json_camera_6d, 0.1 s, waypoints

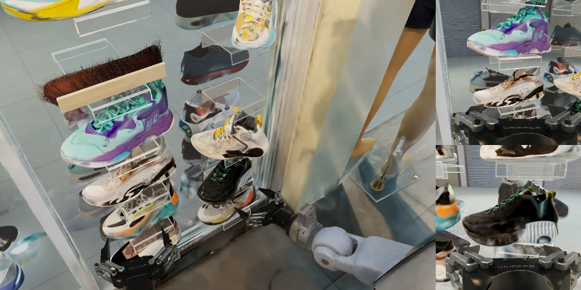R 86 161 1069, -67 -31 68, 72 -49 49, 103. L -166 175 707, -25 -50 83, 97 -19 18, 103. Camera 1294, 0 -71 -70
{"right": {"position": [0.086, 0.161, 1.069], "rotation": [-0.177, -0.815, -0.551, 0.724, -0.487, 0.489], "gripper": 0.103}, "left": {"position": [-0.166, 0.175, 0.707], "rotation": [-0.064, -0.844, -0.533, 0.966, -0.186, 0.179], "gripper": 0.103}}

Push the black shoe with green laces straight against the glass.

{"right": {"position": [0.087, 0.160, 1.070], "rotation": [-0.179, -0.817, -0.548, 0.720, -0.489, 0.493], "gripper": 0.103}, "left": {"position": [-0.170, 0.160, 0.692], "rotation": [-0.054, -0.838, -0.543, 0.964, -0.186, 0.191], "gripper": 0.103}}
